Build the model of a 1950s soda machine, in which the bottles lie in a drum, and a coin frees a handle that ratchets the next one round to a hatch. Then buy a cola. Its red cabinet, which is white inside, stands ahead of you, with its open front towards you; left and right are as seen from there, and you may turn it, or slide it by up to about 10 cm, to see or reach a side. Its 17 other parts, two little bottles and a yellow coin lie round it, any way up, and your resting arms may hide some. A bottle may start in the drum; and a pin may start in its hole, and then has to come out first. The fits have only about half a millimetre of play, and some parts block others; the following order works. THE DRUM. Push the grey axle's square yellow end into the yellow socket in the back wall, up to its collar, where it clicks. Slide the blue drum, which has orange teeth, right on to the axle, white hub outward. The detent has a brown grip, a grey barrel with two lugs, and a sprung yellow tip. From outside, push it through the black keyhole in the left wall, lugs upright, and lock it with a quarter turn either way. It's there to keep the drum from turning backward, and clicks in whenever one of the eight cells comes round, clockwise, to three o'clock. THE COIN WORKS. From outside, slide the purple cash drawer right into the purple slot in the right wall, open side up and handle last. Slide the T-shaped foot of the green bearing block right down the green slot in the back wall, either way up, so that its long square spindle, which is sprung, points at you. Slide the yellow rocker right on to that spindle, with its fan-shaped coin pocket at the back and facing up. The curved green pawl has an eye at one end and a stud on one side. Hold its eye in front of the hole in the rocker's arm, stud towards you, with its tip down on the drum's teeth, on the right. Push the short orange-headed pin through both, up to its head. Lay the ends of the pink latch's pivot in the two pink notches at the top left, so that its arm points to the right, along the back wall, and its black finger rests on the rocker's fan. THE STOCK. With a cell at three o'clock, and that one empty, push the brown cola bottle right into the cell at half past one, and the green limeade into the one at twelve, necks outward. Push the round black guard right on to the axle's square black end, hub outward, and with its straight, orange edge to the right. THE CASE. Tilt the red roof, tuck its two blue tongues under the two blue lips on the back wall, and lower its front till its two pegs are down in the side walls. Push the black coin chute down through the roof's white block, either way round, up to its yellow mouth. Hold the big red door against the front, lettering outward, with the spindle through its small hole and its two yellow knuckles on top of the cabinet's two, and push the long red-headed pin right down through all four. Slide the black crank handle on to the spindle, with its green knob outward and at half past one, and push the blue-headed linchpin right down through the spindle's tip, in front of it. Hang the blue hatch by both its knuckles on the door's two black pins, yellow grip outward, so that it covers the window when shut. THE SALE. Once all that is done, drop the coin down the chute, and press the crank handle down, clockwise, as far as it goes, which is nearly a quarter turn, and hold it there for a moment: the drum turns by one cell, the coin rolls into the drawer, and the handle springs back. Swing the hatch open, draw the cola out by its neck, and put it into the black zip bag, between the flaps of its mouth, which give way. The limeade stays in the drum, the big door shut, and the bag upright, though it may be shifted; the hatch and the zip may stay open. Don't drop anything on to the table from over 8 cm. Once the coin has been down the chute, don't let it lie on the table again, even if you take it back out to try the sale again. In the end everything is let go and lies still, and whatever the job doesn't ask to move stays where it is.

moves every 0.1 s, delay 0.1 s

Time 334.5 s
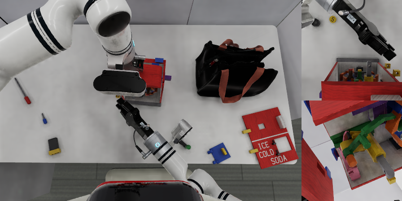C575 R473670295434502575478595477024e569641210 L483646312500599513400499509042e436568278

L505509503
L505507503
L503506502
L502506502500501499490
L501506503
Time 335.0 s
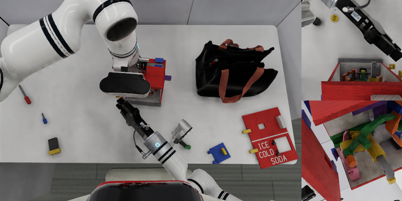C575 R473670295434502575478595477024e569641211 L485650312501599512400500509042e438571278

L501506503
Re502500505 L502505502
Re502500505 L502502502
L501500502
L501499502
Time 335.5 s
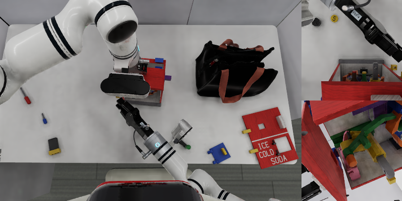C575 R473669295433502575478595477024e569641211 L485652313501599512400500510042e438572278

L501499502
L501499502
hold
hold
hold
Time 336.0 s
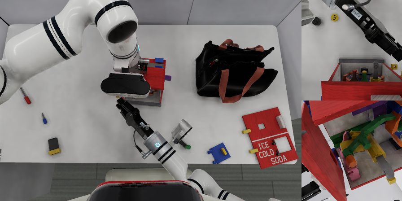C575 R473670295434502575478595477024e569641212 L485652313501599512400500510042e438572278

L500500503
L500501505
L501501505
L501501503
L501500503
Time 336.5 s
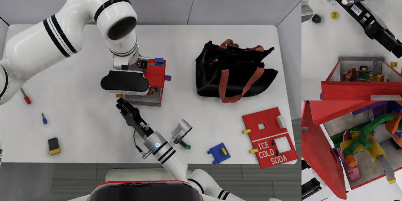C575 R473670295434502575478595477024e569641212 L485652315501599512400500509042e438573278

L501500503
L502500503
L501500503
L501500503
L501500503
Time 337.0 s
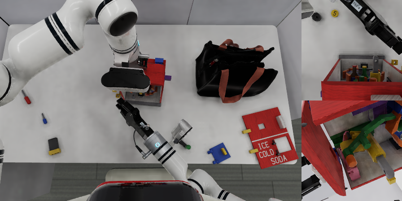C575 R473670295434502575478595477024e569641212 L485652316502599512400500509042e440573278

L501501502
L501501502
L501500502
hold
hold
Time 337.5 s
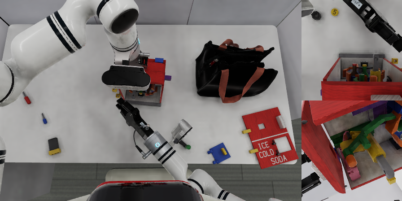C575 R473670295434502575478595477024e569641212 L485653317502599512400500509042e440573278

hold
L500501501501500501490
L500501501502500501490
L500501500503500500490
L500502499504500499490
L498502499505500500490
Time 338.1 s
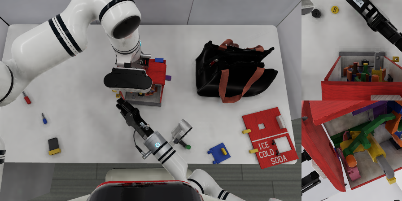C575 R473670295434502575478595477024e569641212 L486653317501599514400500510042e440573278

L498502499505500500490
L498502500505500500490
L497502500504500500490
L497503500504500500490
L497503500505500500490
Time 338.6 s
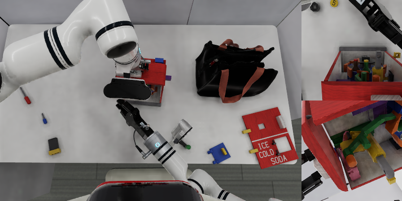C575 R473670295434502575478595477024e569641212 L486653317503597523401500510042e436573278

L497504500503500500490
L500500500
hold
hold
hold
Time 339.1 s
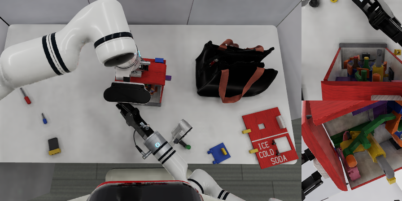C575 R473670295434502575478595477024e569641212 L486653317503596526401500510042e434573278

hold
L498502499
L497503498
L497504498
L498504499
L498504499
L498504498
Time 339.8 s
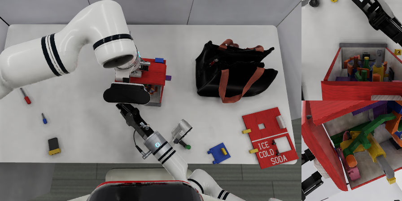C575 R473670295434502575478595477024e569641212 L486653317503596527401501510042e434573278

L498504498
L497504499
L497504499
L500500500
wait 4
L500500500498500500490
L500499501495500500490
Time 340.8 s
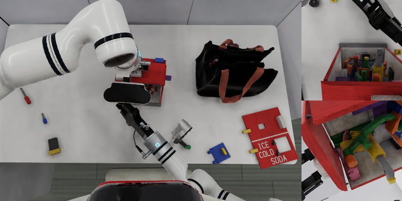C575 R473670295434502575478595477024e569641212 L486653317503596526401500510042e434573278

L500499501496500500490
hold
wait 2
L498500500
L496499500500499499490
L497500500501499499490
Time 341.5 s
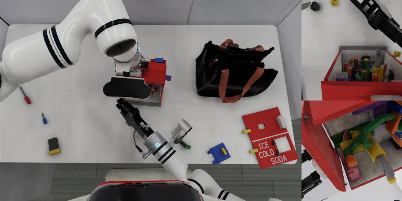C575 R473670295434502575478595477024e569641212 L486653317503597522401501510042e435573278

L498501500503499499490
L499501500504500499490
L499501500504500499490
L499502500505500500490
L499502500505500500490
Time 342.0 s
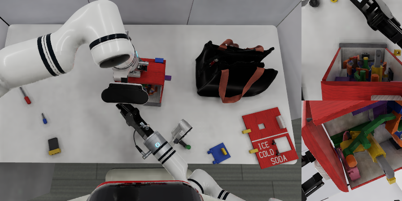C575 R473670295434502575478595477024e569641212 L485653317504596528400501510042e432573278

L499501500504500499490
L499501500504500499490
L499502500503500500490
L499502500
L499502500
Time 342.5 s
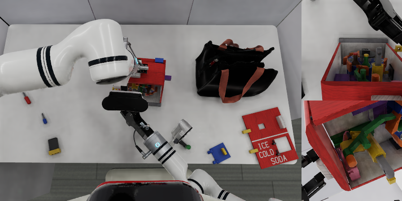C575 R473670295434502575478595477024e569641212 L485654317504594534400501510042e431573278

hold
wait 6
L499502499501500500514
L499502499501500500514
L499501500500500500512
hold
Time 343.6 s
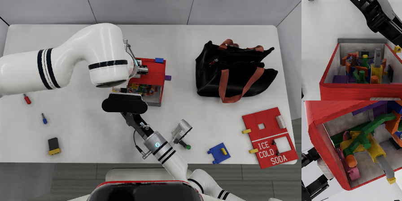C575 R473670295434502575478595477024e569641212 L485655316504594534400501510052e430574278

hold
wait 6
L500494498
L499488495
L494485489499500500500
L490485485498499499500
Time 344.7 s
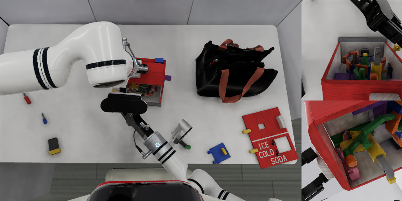C575 R473670295434502575478595477024e569641212 L485652316504594535400501510054e430572278

L481493480496497499500
L473502476495496500500
L478505482496497500500
L479506484497498500500
L476509480496497499500
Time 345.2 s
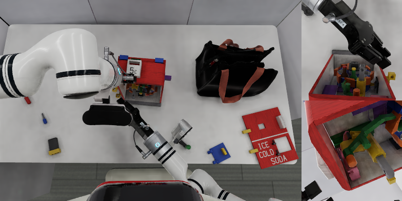C575 R473670295434502575478595477024e569641212 L476650306505595531400503506054e420570275

L471512476495496499500
L470512477495496499500
L470513477495496500500
L471513478495495500500
L471514479495496499495
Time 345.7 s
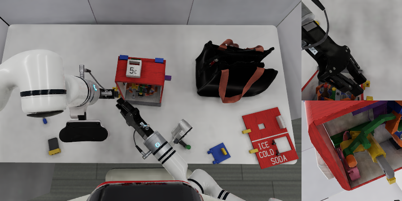C575 R473670295434502575478595477024e569641212 L463655296504597524400504500054e407572270

L470515480495496499495
L471515481495495500500
L472516483495496500500
L470518483495496500500
L470518484495495500500
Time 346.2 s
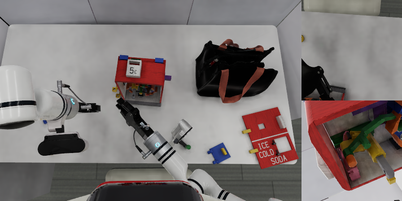C575 R473670295434502575478595477024e569641212 L449662286504598517400506494050e395574261

L471519486495496500500
L470520488495496500500
L470520488495495501500
L471521490496495501500
L471523491496496500500
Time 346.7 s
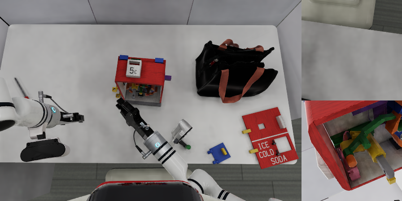C575 R473670295434502575478595477024e569641212 L436672280504599509401505487050e386577251

L470523491495495500500
L471524492495495500500
L472525493495495500500
L473526492495495500500
L474526492495495500500
